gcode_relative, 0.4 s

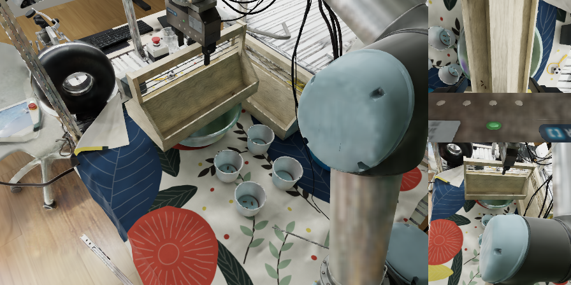R 650 36 287, 0 -1 -100, 100 4 0, 101. Camera 130 399 705, 47 -40 -79, -63 -77 1

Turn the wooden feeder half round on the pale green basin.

G91 G1 X-0.6 Y-0.4 Z1.9 A0.0 B-0.1 C-0.1 S61.0
